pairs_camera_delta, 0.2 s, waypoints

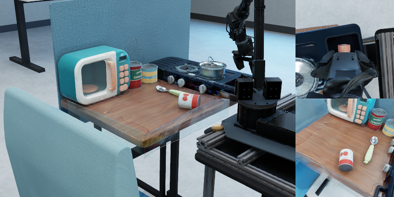R 332 -105 1257, 34 82 46, 58 20 -79, 46. Camera 464, 0 -93 -37

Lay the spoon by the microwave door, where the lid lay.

position x=-44 y=-22 z=-9 rotation rx=+3.9 ry=+9.9 rz=+10.4 grip=+1
